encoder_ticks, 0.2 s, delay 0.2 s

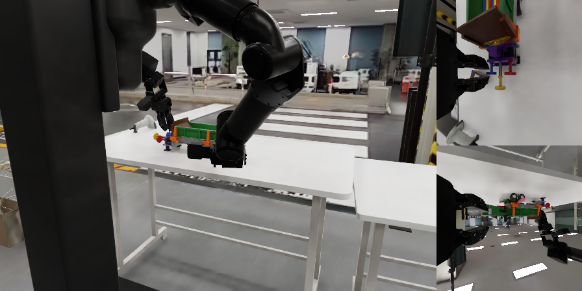R joints 24 -58 46 -106 47 23 -52, 304 -238 134, 94 35 1, 0 -2 100, 41. L joints -50 32 -56 -77 -76 -52 -56, 528 158 88, 34 -2 -94, 8 100 0, 21. Camera -728 -628 412, 89 37 -27, 39 -92 0
2322,1383,2566,840,2579,2315,1453,41,1481,2412,1406,1175,1180,1456,1416,21

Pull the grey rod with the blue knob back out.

2322,1383,2566,840,2579,2315,1453,42,1483,2424,1394,1197,1148,1460,1467,21
